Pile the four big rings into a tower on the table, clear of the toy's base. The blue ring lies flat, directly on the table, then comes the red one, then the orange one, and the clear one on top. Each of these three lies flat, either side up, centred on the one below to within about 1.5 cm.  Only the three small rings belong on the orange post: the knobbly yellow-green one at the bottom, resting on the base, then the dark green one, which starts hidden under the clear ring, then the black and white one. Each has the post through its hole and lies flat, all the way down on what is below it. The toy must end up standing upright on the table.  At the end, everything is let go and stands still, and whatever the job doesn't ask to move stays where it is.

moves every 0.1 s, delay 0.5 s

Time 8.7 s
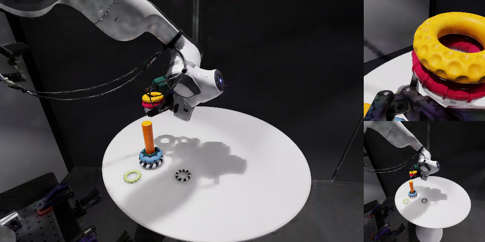C529 R467598439430552549557500582083e433492351

R507536513503498502490
R509525511503499502490
R509518510503499501490
R509515509503500501490
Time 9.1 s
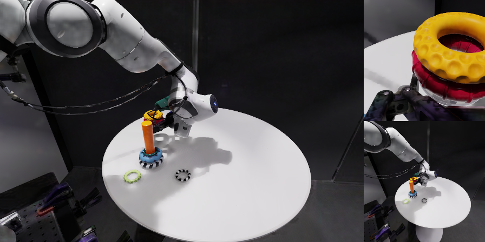C529 R464622446427552544553502585083e439509359

R508514509503500501490
R507509508503500502490
R506504508503499502490
R507501508503499502490
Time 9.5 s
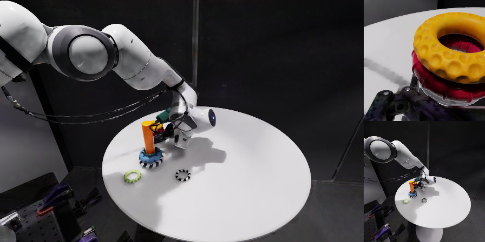C529 R464633447426552543552502585083e441519361

R506500506503500502490
R505500506503500502490
R505500505503500503490
R505500505503500503514
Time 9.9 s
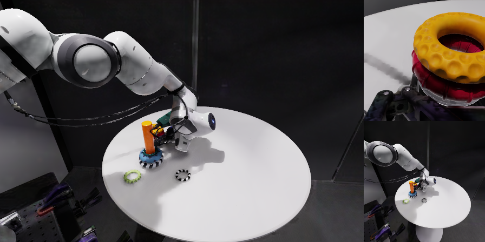C529 R464637447427552544552501585083e441522362

R505500504502500502505
R505501502501500501505
R504500501
R503500501
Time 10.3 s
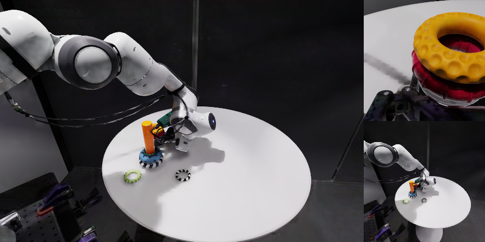C529 R464637448427551544552501585083e442524362

hold
hold
hold
hold
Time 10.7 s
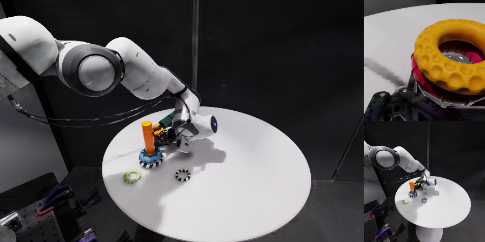C529 R465637449425549546552500585088e443527361

hold
hold
hold
hold
